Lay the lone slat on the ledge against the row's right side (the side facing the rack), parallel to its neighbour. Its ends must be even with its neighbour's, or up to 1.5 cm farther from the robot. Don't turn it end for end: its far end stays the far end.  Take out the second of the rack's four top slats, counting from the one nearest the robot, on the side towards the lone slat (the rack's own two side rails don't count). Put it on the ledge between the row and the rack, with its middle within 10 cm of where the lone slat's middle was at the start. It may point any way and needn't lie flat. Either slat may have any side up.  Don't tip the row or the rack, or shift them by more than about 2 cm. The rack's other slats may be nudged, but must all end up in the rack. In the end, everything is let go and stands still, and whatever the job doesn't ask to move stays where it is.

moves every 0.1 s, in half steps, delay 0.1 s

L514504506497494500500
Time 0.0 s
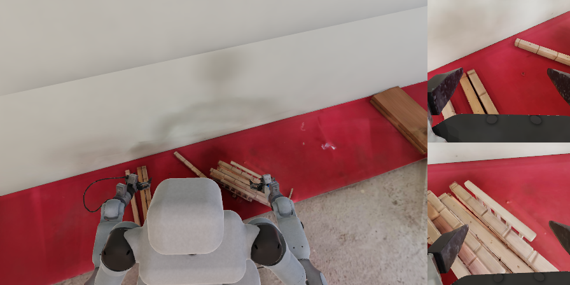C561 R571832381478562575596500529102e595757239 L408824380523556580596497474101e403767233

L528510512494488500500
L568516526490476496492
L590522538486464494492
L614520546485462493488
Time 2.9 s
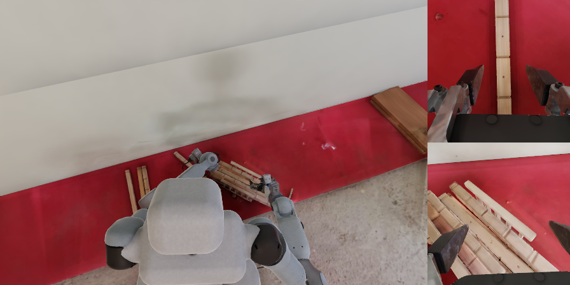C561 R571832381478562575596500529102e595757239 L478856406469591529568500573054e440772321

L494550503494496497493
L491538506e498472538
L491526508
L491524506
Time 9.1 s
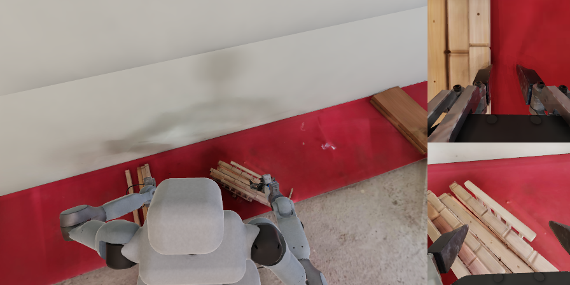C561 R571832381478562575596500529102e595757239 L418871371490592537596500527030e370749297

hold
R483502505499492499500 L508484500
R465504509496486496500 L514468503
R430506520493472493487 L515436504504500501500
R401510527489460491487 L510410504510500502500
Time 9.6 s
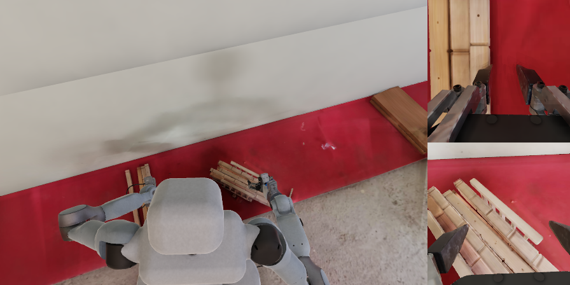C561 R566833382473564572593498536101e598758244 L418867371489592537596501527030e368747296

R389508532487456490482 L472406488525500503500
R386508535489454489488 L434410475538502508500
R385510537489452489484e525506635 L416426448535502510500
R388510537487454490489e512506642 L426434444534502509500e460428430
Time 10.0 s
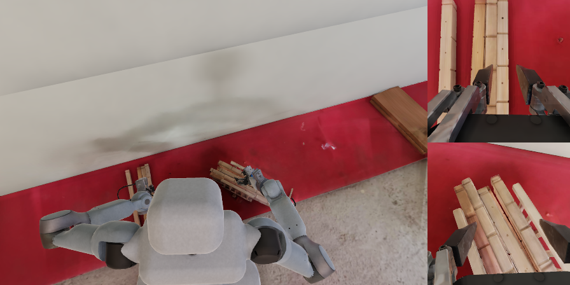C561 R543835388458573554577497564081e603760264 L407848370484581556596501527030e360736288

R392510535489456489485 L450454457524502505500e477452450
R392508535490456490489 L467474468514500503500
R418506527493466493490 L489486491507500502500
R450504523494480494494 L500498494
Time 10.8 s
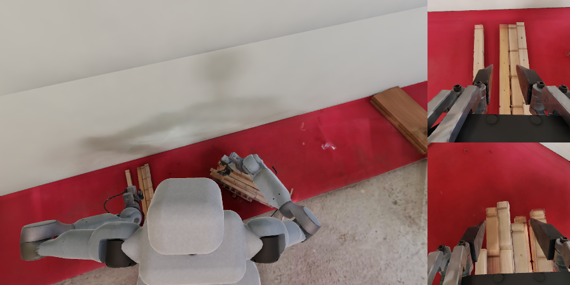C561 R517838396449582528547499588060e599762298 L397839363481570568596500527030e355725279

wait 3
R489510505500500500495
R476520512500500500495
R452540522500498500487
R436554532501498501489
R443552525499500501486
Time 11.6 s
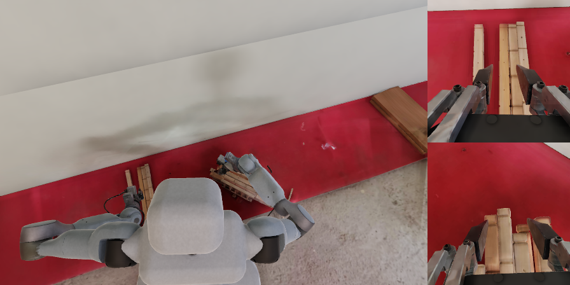C561 R510843399449581528546499589051e594765302 L397839362481570568596500527030e355725279

R463548519499500499491
R484542512501500499494
R494538506
R506534500
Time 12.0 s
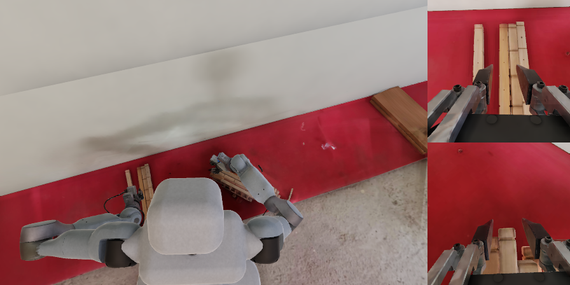C561 R503852402449581528546499589040e585769306 L397839362481570568596500527030e355725279

R507530496
R504518496500500500461
R501508496499500501461
R500502500500500500473
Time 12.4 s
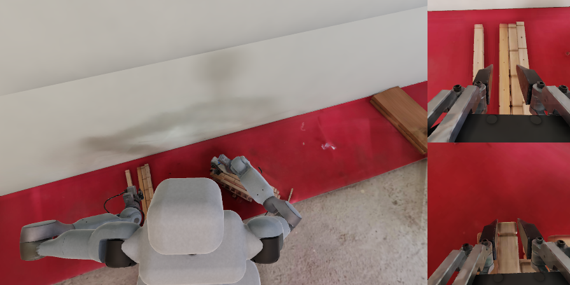C561 R504857402449581528546499589026e584770306 L397839362481570568596500527030e355725279

R500500500500500500476
R500500500500502500476
R500500500500502500476
R487500507
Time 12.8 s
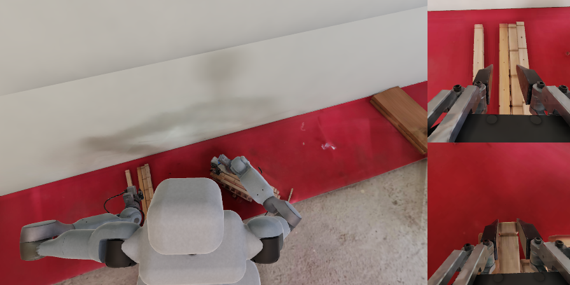C561 R504857402449581528546499589025e584770307 L397839362481570568596500527030e355725279

R472500514
R446500527
R432502536e450504546
R434508536e450502546
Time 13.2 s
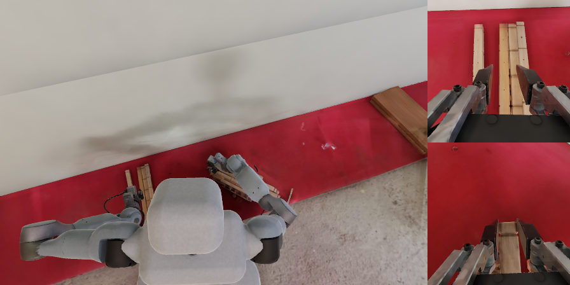C561 R496858405449582528547499588025e579771310 L397839362481570568596500527030e355725279

R449514533
R461518526
R469516522
R484510512500500500518
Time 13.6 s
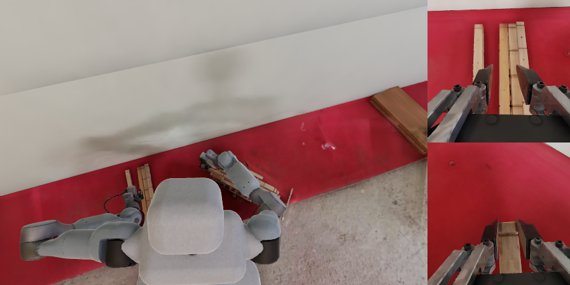C561 R486860411449581528547499588025e570772317 L397839362481570568596500527030e355725279

R497502506500500500518
R501500501500500500515
R501498501500500500505
R500498503
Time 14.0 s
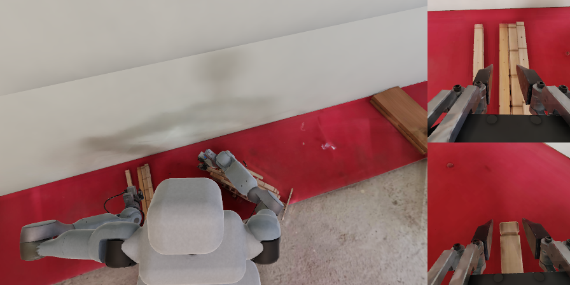C561 R485861412449581527547499589041e567772319 L397839362481570568596500527030e355725279

hold
hold
R516502493
R530506485
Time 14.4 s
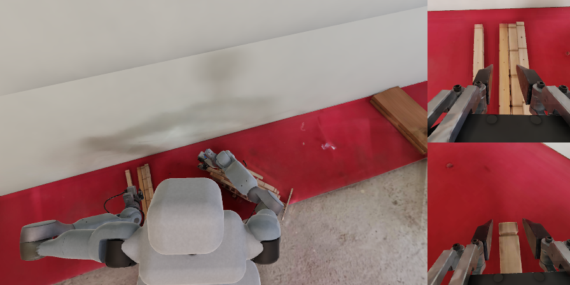C561 R485861412449581528547499589041e568772318 L397839362481570568596500527030e355725279

R548510475
R557512470
R551508475
R541506479
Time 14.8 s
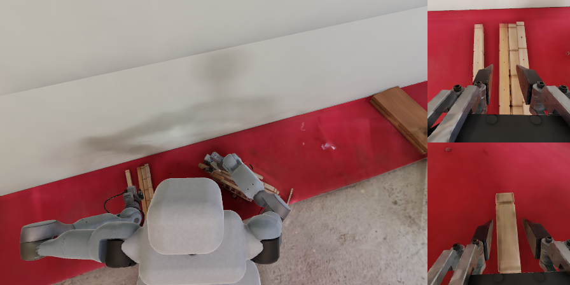C561 R494863408449582528547499589041e574772314 L397839362481570568596500527030e355725279

R517502489
R504500496
hold
hold
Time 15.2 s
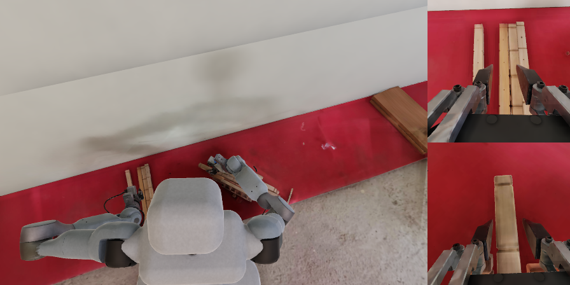C561 R499864406449582527547499588041e578771311 L397839362481570568596500527030e355725279

hold
hold
R500500500500500500460
R500500500500500500460
R500500500500500500471
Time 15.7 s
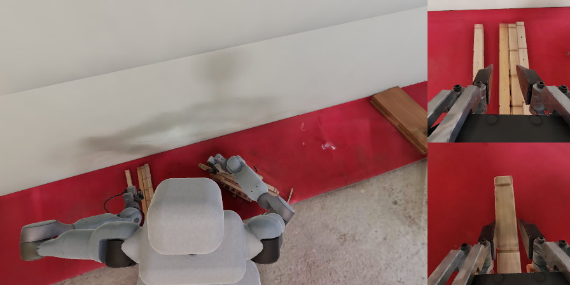C561 R499864406449582528547499588027e578771311 L397839362481570568596500527030e355725279

R500500500500500500477
R500500500500500500477
R500500500500500500477
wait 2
R497482500
R494464503501500501490
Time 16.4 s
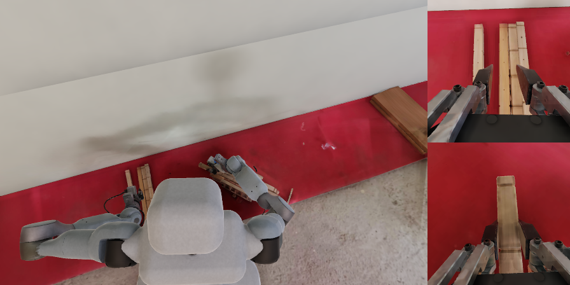C561 R499863406449582527547499588024e578771311 L397839362481570568596500527030e355725279

R489428508503500506490
R487402510504500507490
R471398519507504507490
R457408525506510506490
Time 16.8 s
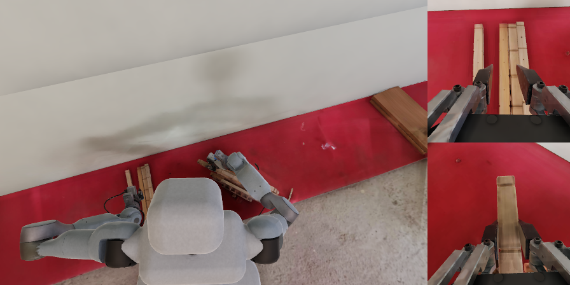C561 R497849407447580529548500588024e582770311 L397839362481570568596500527030e355725279

R437442533504528504490
R426472541503544503490
R420518536500544500490e473472576
R427550546500548494490e417510550
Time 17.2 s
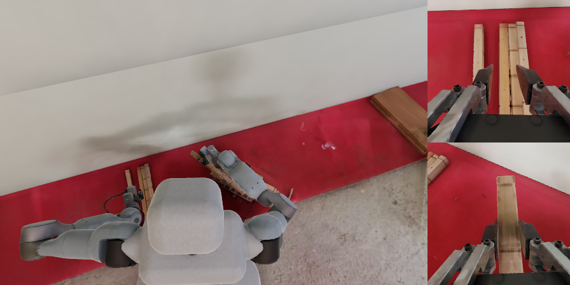C561 R486839412449577540563501578024e580769314 L397839362481570568596500527030e355725279

R424586540500544494490
R426606530499538499490
R459614523496532499490
R479608518496524499490e409498521
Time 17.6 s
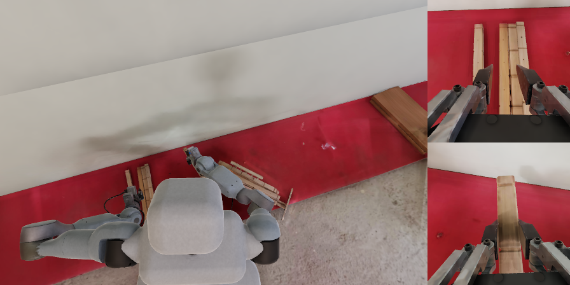C561 R468855422467577555586500552024e557773321 L397839362481570568596500527030e355725279

R497590511497512497490e446488527
R508574506500502494490
R510552504
R507538499
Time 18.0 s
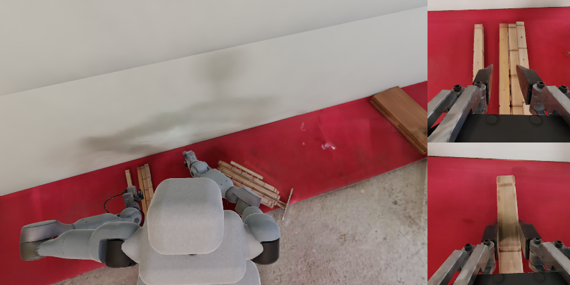C561 R466871424472577557589500545024e545773323 L397839362481570568596500527030e355725279

R503516503
R500504503e497492511
Re501494510
R504498504
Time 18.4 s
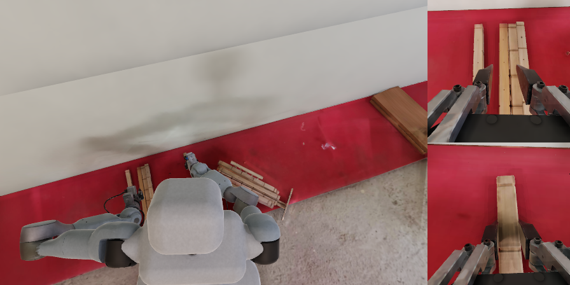C561 R466875423472578556589500545024e542772324 L397839362481570568596500527030e355725279

R506498506
R504498504
hold
hold
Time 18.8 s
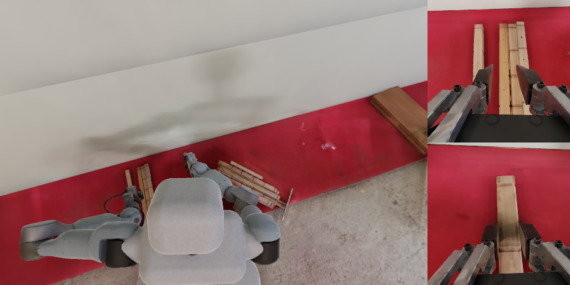C561 R467875424472578557589499545024e543772325 L397839362481570568596500527030e355725279

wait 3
R500500500500500500519
R500500500500500500519
R500500500500500500516
R500502500499500499505
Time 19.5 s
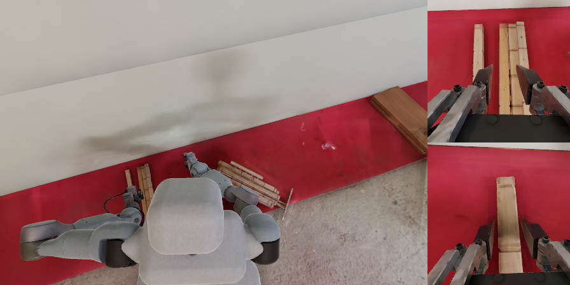C561 R467875424472578557589499545038e543772325 L397839362481570568596500527030e355725279

hold
hold
hold
R502484493
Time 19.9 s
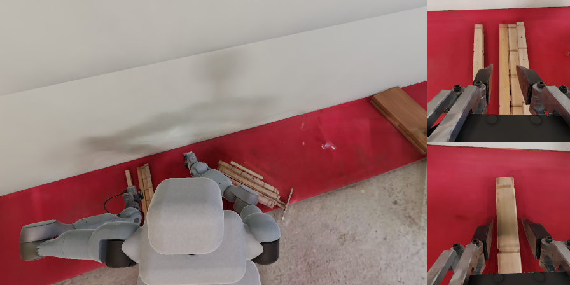C561 R467875424473578556589499545041e543772325 L397839362481570568596500527030e355725279

R504468487
R507428479
R512398469
R505378468e585494487
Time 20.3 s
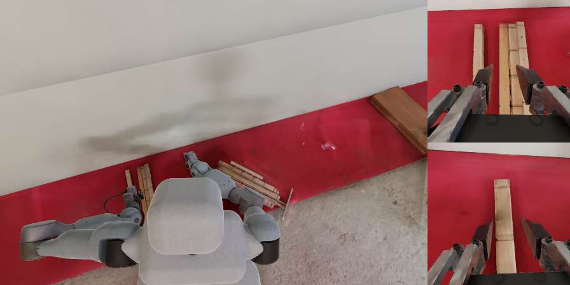C561 R470866421474579556590498544041e551773323 L397839362481570568596500527030e355725279

R500374466e578486497
R499406476
R497436486
R500470492
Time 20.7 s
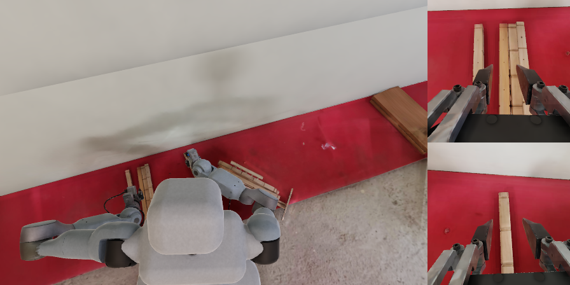C561 R471846415473578556589499545041e564772321 L397839362481570568596500527030e355725279

R501490499e513490510
Re510490513
R503498503
hold
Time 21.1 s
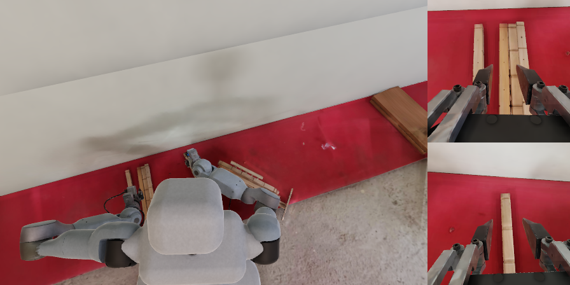C561 R471843414473578556589499545041e566771322 L397839362481570568596500527030e355725279

hold
hold
hold
hold
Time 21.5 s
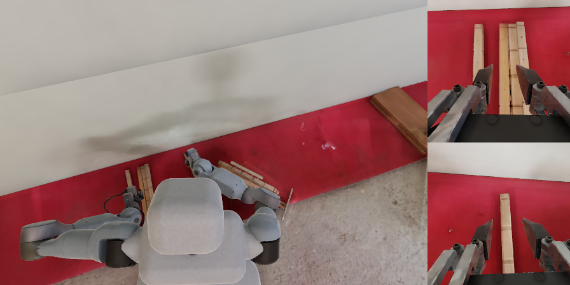C561 R472843414473578556589499545041e566770322 L397839362481570568596500527030e355725279

hold
hold
hold
hold
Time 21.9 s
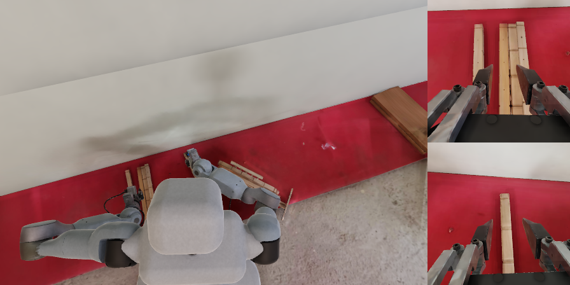C561 R472843414473578556589499545041e566770322 L397839362481570568596500527030e355725279

hold
hold
hold
hold
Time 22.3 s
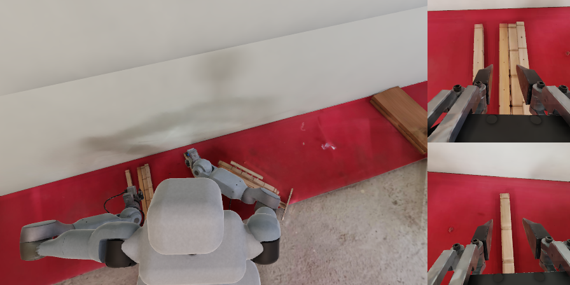C561 R472844414473578556589499545041e566770322 L397839362481570568596500527030e355725279

done
